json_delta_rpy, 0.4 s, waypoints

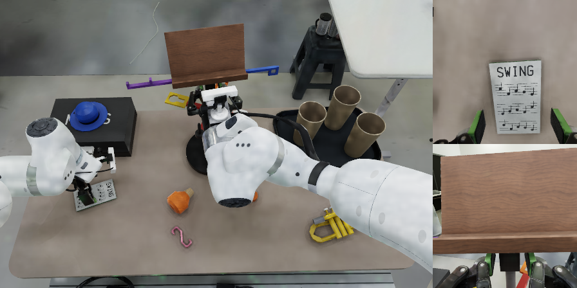R 589 7 357, 99 15 0, 15 -99 -1, 45. L 435 394 39, -1 0 -100, -94 -34 1, 87. Camera -1 -8 982, 54 0 -84, -2 -100 -1

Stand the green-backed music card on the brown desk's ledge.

{"right": {"position": {"x": 0.0, "y": -0.1, "z": 0.1}}, "left": {"position": {"x": -0.4, "y": -0.8, "z": -33.3}, "rotation": {"roll": 0.0, "pitch": -0.1, "yaw": -0.1}}}
